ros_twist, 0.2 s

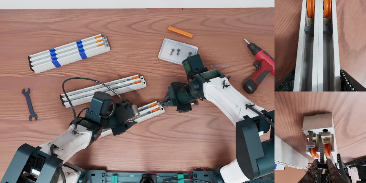R 270 -62 78, -8 61 -79, -99 -17 -3, 11. L 229 65 41, 26 -66 -70, -93 -37 0, 42. Camera 21 10 900, 34 4 -94, 1 -100 -4

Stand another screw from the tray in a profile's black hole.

right_twist: {linear: {x: -0.007, y: -0.004, z: -0.013}, angular: {x: -0.10, y: 0.04, z: 0.01}}
right_gripper: {position: 0.000}
left_twist: {linear: {x: 0.000, y: 0.000, z: 0.000}, angular: {x: 0.00, y: 0.00, z: 0.00}}
left_gripper: {position: 0.000}
